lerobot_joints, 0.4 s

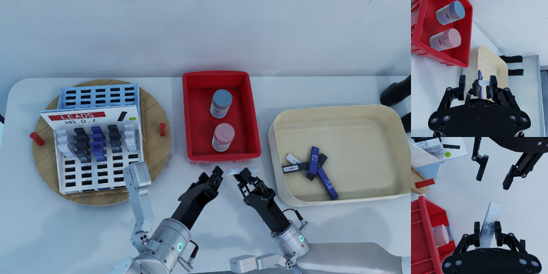R joints 72 25 -126 -94 13 26 -70, 475 49 171, 76 59 26, -10 -29 95, 21. L joints -53 69 68 -128 -138 -11 26, 466 126 209, 77 -49 -41, 9 -56 83, 35. Camera 300 203 868, 35 -10 -93, -3 -99 10
{"right_j1.pos": 72.1, "right_j2.pos": 24.8, "right_j3.pos": -126.3, "right_j4.pos": -93.6, "right_j5.pos": 12.7, "right_j6.pos": 26.1, "right_j7.pos": -69.7, "right_grip.pos": 30, "left_j1.pos": -52.9, "left_j2.pos": 69.3, "left_j3.pos": 68.3, "left_j4.pos": -127.5, "left_j5.pos": -137.8, "left_j6.pos": -10.6, "left_j7.pos": 26.0, "left_grip.pos": 50}

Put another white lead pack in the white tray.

{"right_j1.pos": 70.9, "right_j2.pos": 25.1, "right_j3.pos": -126.2, "right_j4.pos": -89.0, "right_j5.pos": 4.0, "right_j6.pos": 24.3, "right_j7.pos": -68.3, "right_grip.pos": 14, "left_j1.pos": -50.1, "left_j2.pos": 69.0, "left_j3.pos": 68.0, "left_j4.pos": -127.6, "left_j5.pos": -138.1, "left_j6.pos": -12.5, "left_j7.pos": 22.0, "left_grip.pos": 51}
